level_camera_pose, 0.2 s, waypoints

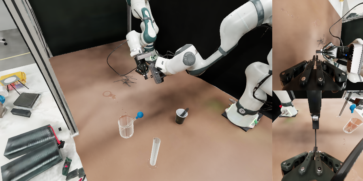R 75 621 879, 34 79 -52, -84 0 -55, 3. L 115 562 814, -40 69 60, -38 -72 58, 7. Camera 789, 0 65 76, 100 0 0
R519655470534579448416500445003 L529640453460569560462428558007

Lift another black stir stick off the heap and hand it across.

R519655470534579449416500445016 L529641454460569560462428558000
